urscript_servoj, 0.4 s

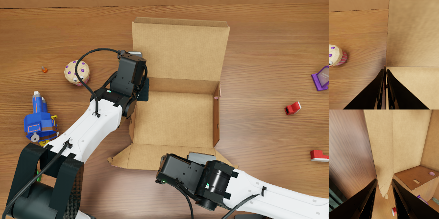R joints 66 79 50 -52 19 -16, 156 -47 101, 37 -1 -93, 91 -18 37, 30. L joints -21 98 59 -14 -10 -13, 410 117 106, 62 -5 -78, -9 -100 0, 5. Camera 23 42 902, 35 -1 -94, -3 -100 0
servoj([1.1523, 1.3819, 0.8666, -0.9042, 0.3362, -0.2783]) # right
rq_move(169) # right
servoj([-0.3737, 1.7179, 1.0379, -0.2504, -0.1828, -0.2281]) # left
rq_move(241) # left

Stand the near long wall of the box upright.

servoj([1.1970, 1.4136, 0.8439, -0.8910, 0.3638, -0.3202]) # right
rq_move(168) # right
rq_move(255) # left
